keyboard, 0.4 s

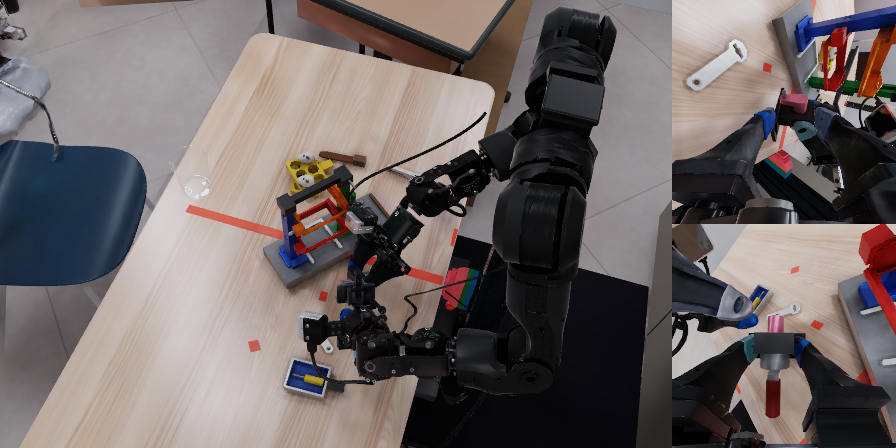R 41 1067 568, -62 52 -59, -39 44 81, 38. L 21 1052 524, -20 60 77, -1 -79 61, 45. Camera 1151, 0 84 54, 100 0 0

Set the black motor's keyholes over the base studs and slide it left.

R> d23 r8 w28 i9 q3 x38 L> a22 r26 s19 k5 e5 j2 x1
